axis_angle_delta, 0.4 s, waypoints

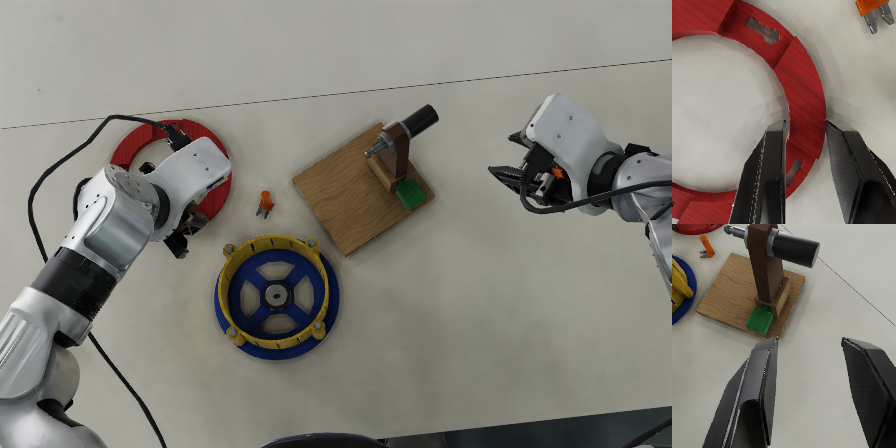R 349 -189 153, 47 60 -64, 79 -61 1, 33. L 349 136 20, 19 -29 -94, -82 -57 1, 21. Camera 87 -5 919, 26 -2 -97, -6 -100 0

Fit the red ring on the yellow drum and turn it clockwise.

right position: -6.2 9.4 -5.6; rotation: 0.80 -0.59 0.03 14.4; gripper: 3.9
left position: -4.7 -2.3 9.3; rotation: 0.08 -0.01 -1.00 11.4; gripper: 0.0
